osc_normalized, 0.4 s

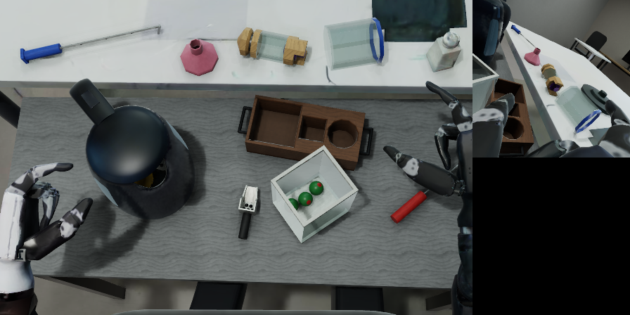R 443 -162 105, 53 84 -9, 75 -42 51, 89, tips -1 81 171, -6 185 176, -10 98 117, -31 99 119, -48 100 120. L 331 266 161, 45 -89 6, 76 42 49, 40, tips -8 105 159, -6 170 167, 8 110 110, 33 113 109, 41 115 111. Camera 148 -3 849, 31 9 -95, 5 -100 -8

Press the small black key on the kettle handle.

[0.216, 0.038, -0.029, -0.348, 0.216, 0.119, -1.00, 0.000, 0.000, 0.000, 0.000, 0.000, 0.000, 0.000, 0.000, 0.000, 0.000, 0.000, 0.000, 0.000, 0.000, 0.000, 0.135, 0.033, 0.007, 0.394, 0.120, -0.197, 0.34, 0.001, 0.016, -0.003, 0.000, -0.027, -0.001, 0.000, 0.000, 0.000, 0.000, 0.000, 0.000, 0.000, 0.000, 0.000]
